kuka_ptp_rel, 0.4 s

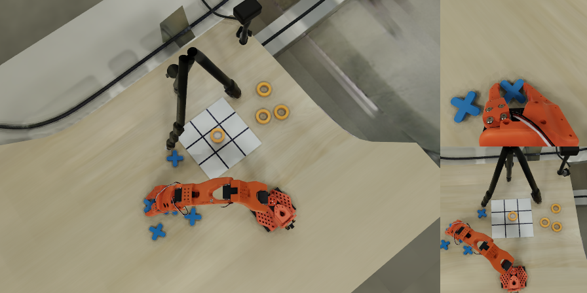R joints -50 34 -2 20 91, 204 260 15, 41 49 -77, 77 -63 1, 34. Camera -36 199 1166, 21 -16 -96, -62 -78 0

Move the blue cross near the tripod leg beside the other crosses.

PTP_REL {A1 -0.04, A2 -0.01, A3 -0.19, A4 0.17, A5 0.00}
GRIP(13.7)
